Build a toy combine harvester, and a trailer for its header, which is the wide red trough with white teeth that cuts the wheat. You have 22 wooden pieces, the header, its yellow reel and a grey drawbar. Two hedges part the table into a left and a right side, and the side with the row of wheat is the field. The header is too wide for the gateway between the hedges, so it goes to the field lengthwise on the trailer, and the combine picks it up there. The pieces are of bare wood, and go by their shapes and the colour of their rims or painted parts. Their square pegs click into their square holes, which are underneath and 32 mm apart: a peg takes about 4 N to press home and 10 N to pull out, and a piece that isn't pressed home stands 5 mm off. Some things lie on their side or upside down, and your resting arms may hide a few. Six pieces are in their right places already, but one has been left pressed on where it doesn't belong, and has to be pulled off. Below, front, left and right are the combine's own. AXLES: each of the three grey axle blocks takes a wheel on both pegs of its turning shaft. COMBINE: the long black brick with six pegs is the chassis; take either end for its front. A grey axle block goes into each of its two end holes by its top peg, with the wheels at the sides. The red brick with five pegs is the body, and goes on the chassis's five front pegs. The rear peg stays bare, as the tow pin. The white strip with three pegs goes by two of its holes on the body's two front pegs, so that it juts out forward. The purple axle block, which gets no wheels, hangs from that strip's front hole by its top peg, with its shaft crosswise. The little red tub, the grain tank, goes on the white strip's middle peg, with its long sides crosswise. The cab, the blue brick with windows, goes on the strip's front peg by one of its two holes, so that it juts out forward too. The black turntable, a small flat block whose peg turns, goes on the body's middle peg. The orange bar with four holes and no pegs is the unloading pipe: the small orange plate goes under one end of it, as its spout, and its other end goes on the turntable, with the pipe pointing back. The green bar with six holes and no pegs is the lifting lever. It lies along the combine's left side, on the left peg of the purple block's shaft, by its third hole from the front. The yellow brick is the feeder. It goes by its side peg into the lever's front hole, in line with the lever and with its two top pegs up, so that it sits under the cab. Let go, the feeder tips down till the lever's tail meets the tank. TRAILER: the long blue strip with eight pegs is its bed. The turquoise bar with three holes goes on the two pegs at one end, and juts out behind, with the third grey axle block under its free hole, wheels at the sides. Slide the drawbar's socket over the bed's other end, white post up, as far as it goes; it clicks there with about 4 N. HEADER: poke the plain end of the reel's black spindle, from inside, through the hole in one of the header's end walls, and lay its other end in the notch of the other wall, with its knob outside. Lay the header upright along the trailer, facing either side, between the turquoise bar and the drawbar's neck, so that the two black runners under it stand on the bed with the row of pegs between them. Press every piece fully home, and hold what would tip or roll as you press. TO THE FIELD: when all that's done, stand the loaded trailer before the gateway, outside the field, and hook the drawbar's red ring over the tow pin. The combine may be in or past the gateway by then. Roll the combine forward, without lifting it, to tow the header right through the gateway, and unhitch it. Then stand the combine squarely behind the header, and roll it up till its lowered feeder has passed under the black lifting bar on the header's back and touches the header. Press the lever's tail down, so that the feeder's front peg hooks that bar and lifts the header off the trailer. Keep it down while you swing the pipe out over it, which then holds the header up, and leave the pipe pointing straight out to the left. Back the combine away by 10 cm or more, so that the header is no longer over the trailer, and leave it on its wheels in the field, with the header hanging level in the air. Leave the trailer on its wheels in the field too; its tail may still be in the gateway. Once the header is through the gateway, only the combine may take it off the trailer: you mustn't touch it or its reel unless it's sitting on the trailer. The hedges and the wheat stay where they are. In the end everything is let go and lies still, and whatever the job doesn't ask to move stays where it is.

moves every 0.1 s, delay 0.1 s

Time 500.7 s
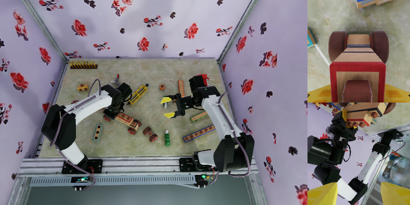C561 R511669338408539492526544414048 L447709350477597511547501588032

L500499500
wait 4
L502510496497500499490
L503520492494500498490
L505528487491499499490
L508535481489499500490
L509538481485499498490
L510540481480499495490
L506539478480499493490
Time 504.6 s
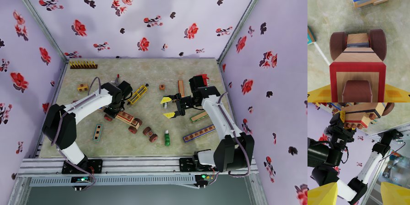C561 R511669338408539492526544414048 L448707351478597511547501588032

L498493499
L498494499
L499494500
L499494500
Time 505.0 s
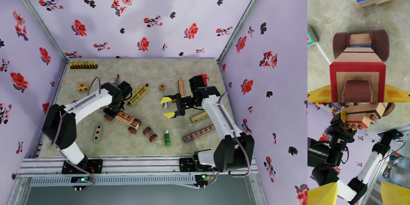C561 R511669338408539492526544414048 L447707350478597510547502588032

L499494500
L499494500
L499494500
L499494500
L499495500
L499497500
hold
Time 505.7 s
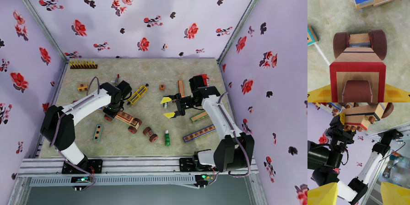C561 R511669338408539492526544414048 L447706350479597511547500588032

hold
L504501498
L508501496
L511502495
L516502493
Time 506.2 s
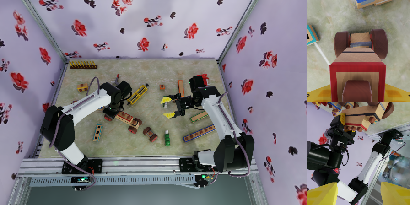C561 R511669338408539492526544414048 L448706350479597511547500589032

L516503494
L515504495
L510506496
L506510498
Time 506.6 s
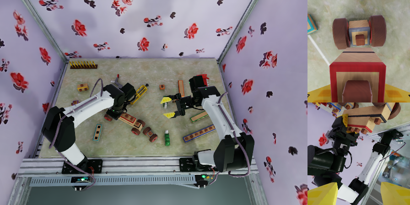C561 R511669338408539492526544414048 L452705348480597513547498588032

L504514499498498502490
L503515500
L503518500
L503521500
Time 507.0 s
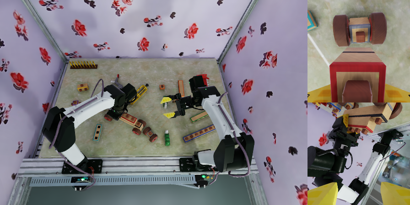C561 R511669338408539492526544414048 L453705347480597513546497589032

L503521500
L503520500
L502519499
L502519499498500502490
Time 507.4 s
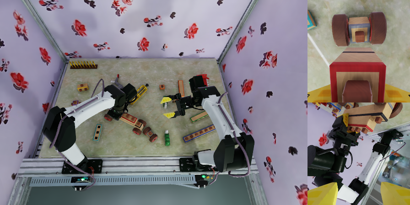C561 R511669338408539492526544414048 L453705348480597513545497589032

L502519499498500502490
L502519499497500502490
L501518499497500502490
L502518499497501502490
L502518499497501502490
L501518498497501502490
L502518499497501502490
L501518499497500502490
L502518499497500502490
L502518499497501502490
L502518499497501502490
L501518499497501502490
L501518499497501502490
L502518499497501502490
L502518499497501502490
L502518499497501502490
L502518499497501502490
L501518499497500502490
L501516498
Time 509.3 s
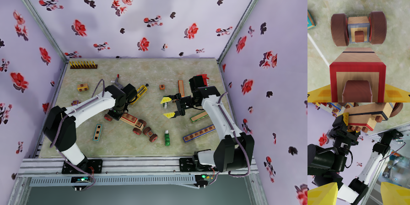C561 R511669338408539492526544414048 L453707348479597512545498589032

L501511498
L502506499
L502505499
L501505499
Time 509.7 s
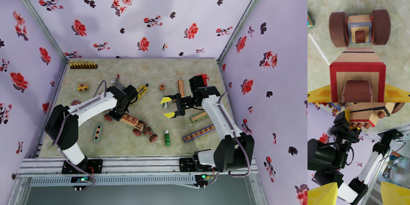C561 R511669338408539492526544414048 L453708348479597512545499589032

L501505498
L501505498
L501505499
L501505499
L501505499
L501505499
L501505499
L501505498
L500504498
L500502498
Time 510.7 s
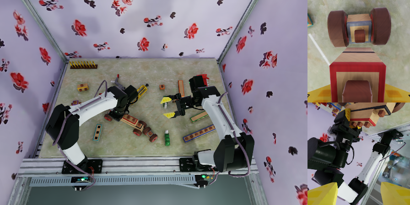C561 R511669338408539492526544414048 L454709348479597511546500589032

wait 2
L500501501
L500502502499498501490
L501502504499496501490
L501502506499495501490
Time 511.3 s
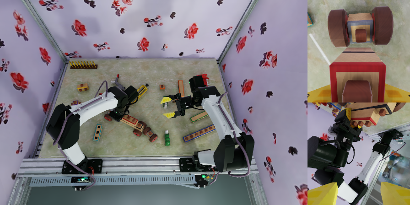C561 R511669338408539492526544414048 L454710347478597510545501589032

L500499508500495501490
L498498510500494502490
L496498509501495503490
L493497510502495503490
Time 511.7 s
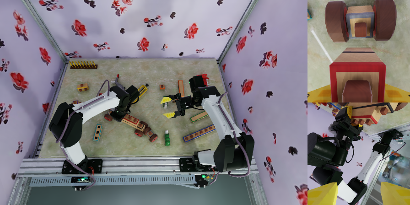C561 R511669338408539492526544414048 L455711347479598507544503590032

L491497510503495503490
L489497510503495503490
L488497511503496503490
L486497512503496503490
L486497512503497503490
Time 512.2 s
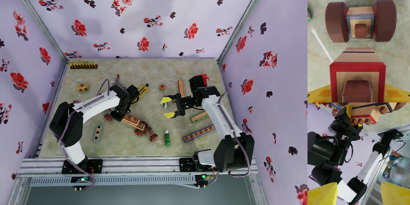C561 R511669338408539492526544414048 L455711347479598506543504590032

L486496511503497503490
L486496511503498503490
L487496510503498503490
L488496509503499503490
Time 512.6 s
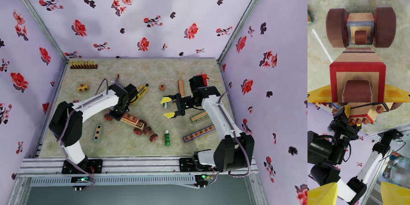C561 R511669338408539492526544414048 L453711348479598505542504591032

L489496509503499503490
L489496509503499503490
L489496508503499503490
L489496508503499503490
L490496508503499503490
L490496508503499503490
L490496508503499503490
L490496508503499503490
L490496508503499503490
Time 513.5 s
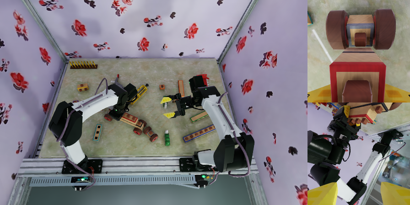C561 R511669338408539492526544414048 L453711349479598505542504591032

L491496507503499503490
L493496506503499503490
L494496505503499503490
L494496505503499503490
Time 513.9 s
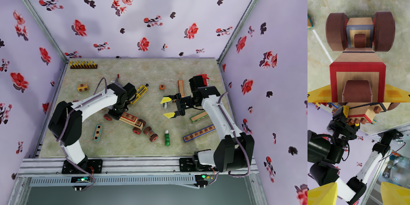C561 R511669338408539492526544414048 L452711349479598505541504591032

L494496505503499503490
L495496505503499503490
L495496505503499503490
L496497505503499502490
L497498504503499501490
L497498504503499501490
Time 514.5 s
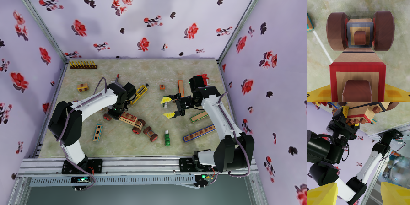C561 R511669338408539492526544414048 L451711350478597505541504591032

L497498504503499501490
L497498504503499501490
L497498504503499501490
L497498504503499501490
L498499503
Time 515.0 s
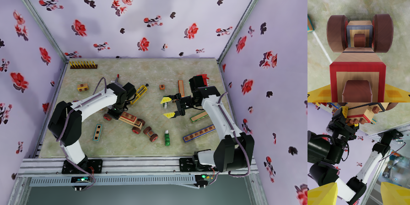C561 R511669338408539492526544414048 L451710350477597506541504591032

hold
L502501500
L502501500
L502501500
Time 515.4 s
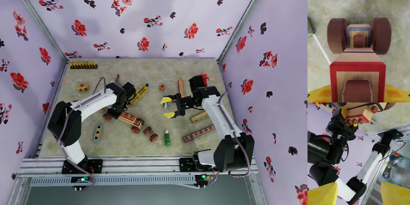C561 R511669338408539492526544414048 L450710351476597507541503591031

L502501500
L502501500
L503501500
L502501500
L502501500
L501501500
L500501501
L499501501
L498501502
L497501502
L497501502
L498501501
